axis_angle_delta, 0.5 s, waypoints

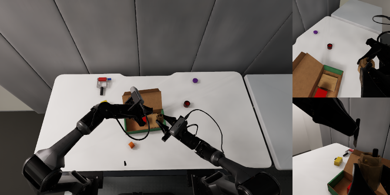R 262 -68 269, 64 76 -7, 76 -65 -6, 32. L 276 -15 326, 25 -81 -54, -90 -40 18, 7. Camera -46 5 1025, 49 -1 -87, 0 -100 1

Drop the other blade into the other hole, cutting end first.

right position: 0.0 0.0 0.0; rotation: -0.70 0.63 -0.34 0.1; gripper: 1.9
left position: -0.3 -2.7 1.7; rotation: -0.81 -0.28 -0.52 6.3; gripper: 0.0
